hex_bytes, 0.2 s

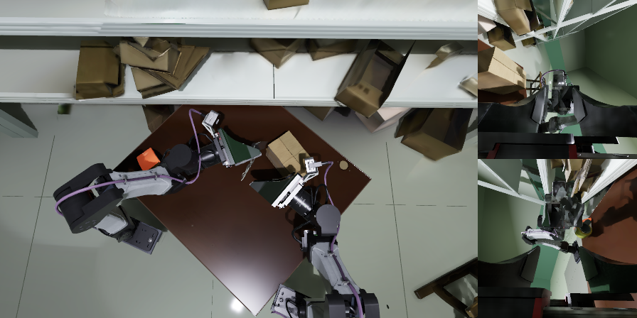R 47 804 178, -77 -10 63, 9 96 27, 87. L 41 791 262, 93 -17 33, -9 -96 -25, 58. Camera 1039, 0 96 29, 100 0 0

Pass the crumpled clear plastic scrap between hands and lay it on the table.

80180586E7FF7FE809000800800800800800800687
